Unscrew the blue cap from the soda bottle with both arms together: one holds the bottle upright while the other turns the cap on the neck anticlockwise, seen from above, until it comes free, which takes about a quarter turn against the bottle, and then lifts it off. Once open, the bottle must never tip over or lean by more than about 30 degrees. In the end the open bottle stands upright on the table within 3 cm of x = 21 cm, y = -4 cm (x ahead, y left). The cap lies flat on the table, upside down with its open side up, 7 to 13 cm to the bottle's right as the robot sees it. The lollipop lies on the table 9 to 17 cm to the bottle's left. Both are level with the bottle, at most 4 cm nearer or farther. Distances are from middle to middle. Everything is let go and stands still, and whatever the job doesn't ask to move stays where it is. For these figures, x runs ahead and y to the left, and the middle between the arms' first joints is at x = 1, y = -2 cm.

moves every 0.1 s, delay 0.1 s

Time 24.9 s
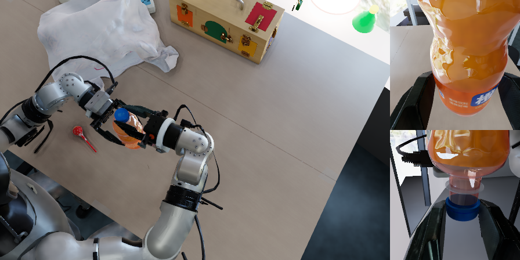C572 R457675314411509545455502411030e482674253 L459704315578522441440498420058e389711320

hold
R500497499
R500494499500501500490
R507492496500505500490
R514491494500510501490
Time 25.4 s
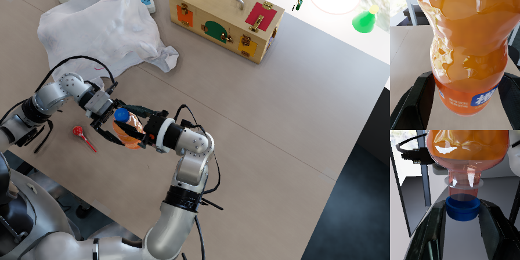C572 R458673313411509545455502411030e482673252 L459704315578522441440498420058e389711320

R521494490494516504490e502485471
R524499488488520508490e500484466
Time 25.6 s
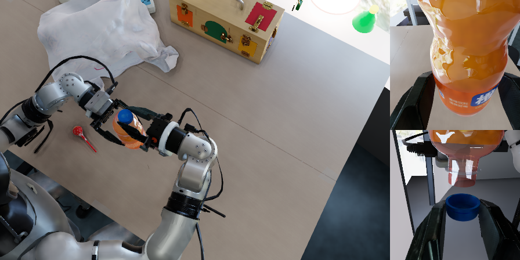C572 R461671312415509551449502414030e482672248 L459704315578522441440498420058e389711320

R520508486478520515490 L499502499
R513513487472519522490 L498503498500499500490
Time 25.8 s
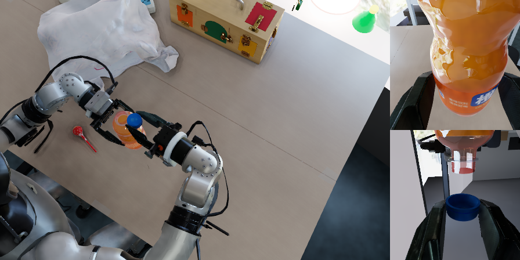C572 R465671309422510562438494422030e482668242 L459704315578522441440498420058e389711320

R509517487466518528490 L495507495500497500490
R507518486464518532490 L494510493501496499490
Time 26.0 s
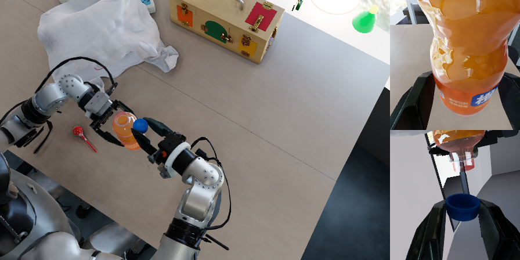C572 R468672307429511569430474433030e482666237 L458705314578522441440497420058e388712319

R505519486465517535490 L492514492501494499490
R505519485466518536490 L491516491502493499490
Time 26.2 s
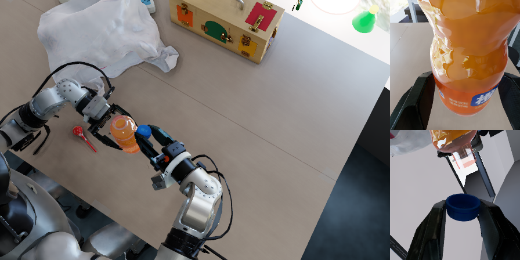C572 R470674305435514575431449449030e481665233 L457707313579521443442496419058e385713317

R505519486468518538490 L490516490502493499490
R505519485468518539490 L491516489502493499490
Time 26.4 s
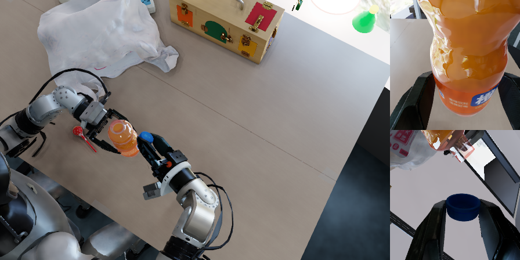C572 R471677302442516580441423473030e479663229 L454712311582522447447496415058e381716312

R503523486469518540490 L491516490503493499490
R502527486470517540490 L491516489503493499490
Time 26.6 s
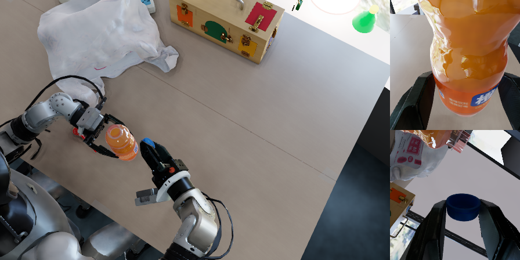C572 R472679300446518582454412489030e478662227 L452714309584522450450496414058e378717310

R498535488471516541490 L491516489503493499490
R496540488471515542490 L491516488502493498490
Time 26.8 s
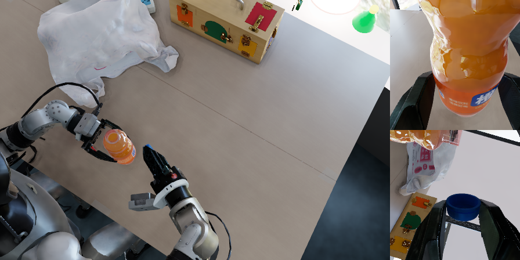C572 R472684298450521584474404509030e477662225 L450717308586523455454496411058e375718306

R494545489471516542490 L490516488502493498490
R494546489471517542490 L490516487502494498490
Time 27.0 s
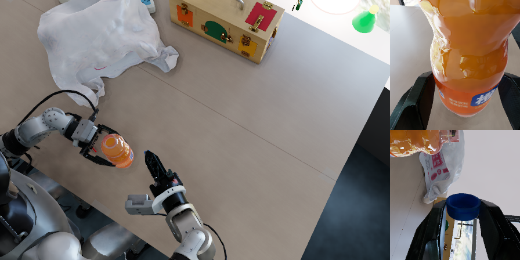C572 R471690297453523585499403526030e477663225 L448721306588523459459496409058e371719301

R494548489472518542490 L492514488502495499490
R494549489472518543490 L493514488502495499490
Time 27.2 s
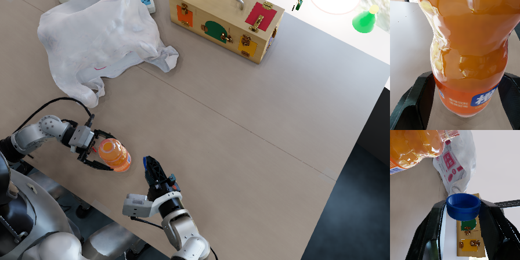C572 R470697295455526585524411540030e477665224 L446724304590523463463496407058e368719297

R493550488473518543490 L495512491502497499490
R493550488473519543490 L496511492502498499490
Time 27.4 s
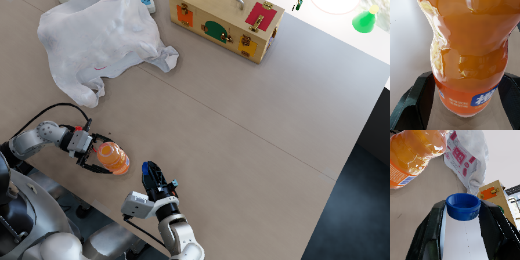C572 R469705294457528586548427548030e477667224 L445726303591523466466497406058e366719294

R492550487475519540490 L499510494
R492551486476519538490 L499509494
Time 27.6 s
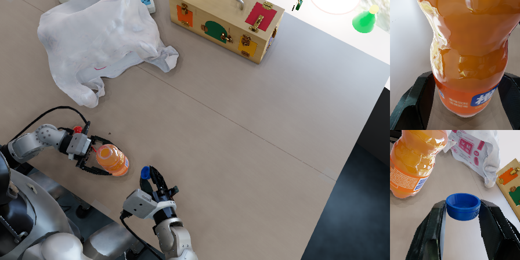C572 R468712293459530586569448551030e478669225 L444728303592523468467499406058e365719293

R492551486478516532490 L500506495
R492550486480513526490e499525500 L499505495
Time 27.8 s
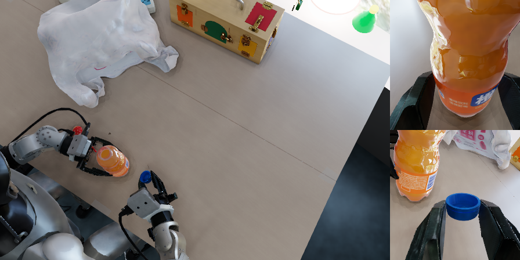C572 R467722291462532586585476547030e478674226 L444729302592523468468499405058e365719292

R493546487484509517490e498524499 L499503495
R495540489488506511490 L499503495
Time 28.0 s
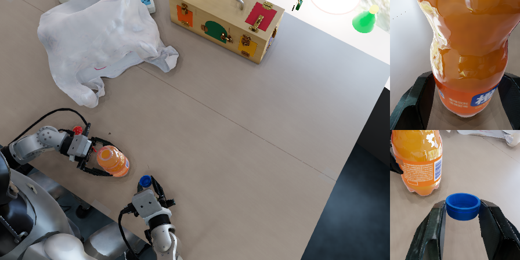C572 R466728290463536586589488543030e478677226 L444730302592523468468499405058e365719292

R496529493493502506490 L500502495
R497525492494502504490 L500502495
